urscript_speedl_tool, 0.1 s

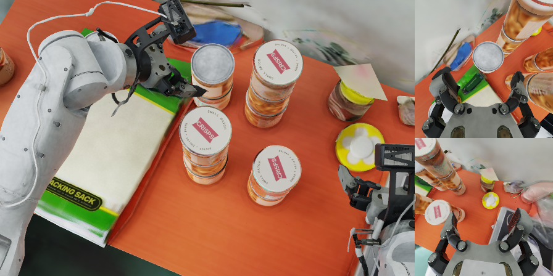R 281 826 205, 2 56 83, 100 1 -3, 120. L -36 862 413, 68 64 36, 47 0 -88, 119. Camera 1051, 0 95 30, 100 0 0

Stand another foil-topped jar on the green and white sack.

speedl(in_tool([0.000, 0.000, 0.000, 0.00, 0.00, 0.00]), a=5) # right
rq_move(0) # right
speedl(in_tool([0.028, 0.031, 0.019, -0.03, 0.00, 0.01]), a=5) # left
rq_move(0) # left
